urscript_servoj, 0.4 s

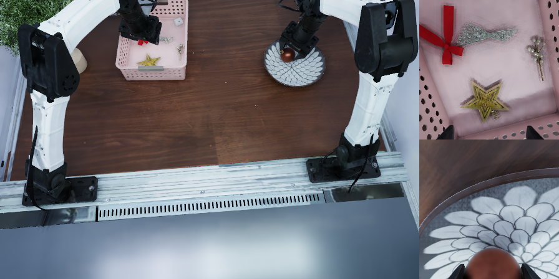R joints 9 116 85 -53 -9 50, 390 -308 41, 8 18 -98, -64 -75 -19, 46. L joints -32 132 124 -69 -1 -11, 430 139 110, 21 -10 -97, -35 -94 2, 62. Camera -231 -8 843, 39 -2 -92, -8 -100 -1
servoj([0.1600, 2.0263, 1.4776, -0.9232, -0.1578, 0.8736]) # right
rq_move(130) # right
servoj([-0.5512, 2.2958, 2.1629, -1.2022, -0.0231, -0.1957]) # left
rq_move(86) # left

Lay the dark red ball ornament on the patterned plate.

servoj([0.1569, 2.0436, 1.4833, -0.9178, -0.1293, 0.8538]) # right
rq_move(160) # right
servoj([-0.5497, 2.3386, 2.1856, -1.2744, -0.0247, -0.1876]) # left
rq_move(88) # left
